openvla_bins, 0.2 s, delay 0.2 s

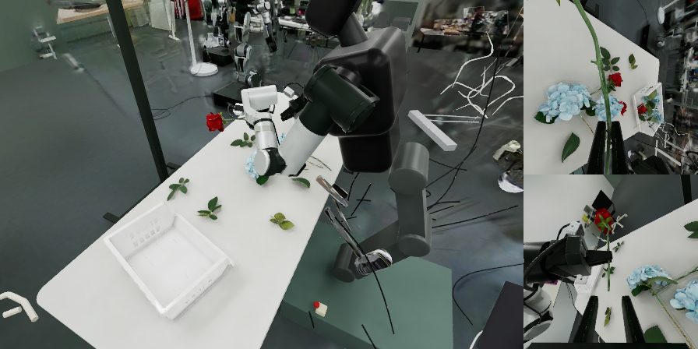R 96 -248 1170, -86 52 5, 13 12 98, 31. L -12 -228 1171, -1 17 99, 30 -94 16, 6. Camera 880, -1 -75 -66

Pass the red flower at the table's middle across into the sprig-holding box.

124 129 129 128 128 128 94 128 128 128 128 128 128 0
